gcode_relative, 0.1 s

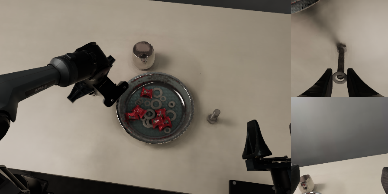R 180 -257 249, 98 20 4, 20 -93 -31, 100. L 314 183 72, 22 25 -94, -84 54 -5, 18. Camera -13 -19 741, 42 6 -91, 13 -99 0

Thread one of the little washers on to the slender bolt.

T2 G91 G1 X0.6 Y0.8 Z-0.9 A0.0 B0.0 C0.0 S11.9
